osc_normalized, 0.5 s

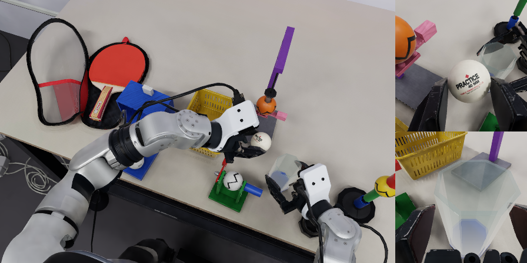R 373 -118 59, 59 73 -36, 78 -63 -1, 72. L 377 -45 130, 49 -70 -51, -81 -58 2, 38. Camera 74 -59 687, 43 21 -88, 44 -90 0

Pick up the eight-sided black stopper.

[-0.174, -0.221, 0.113, -0.042, 0.028, -0.035, -0.70, -0.005, 0.004, 0.001, 0.004, -0.001, 0.000, 0.25]
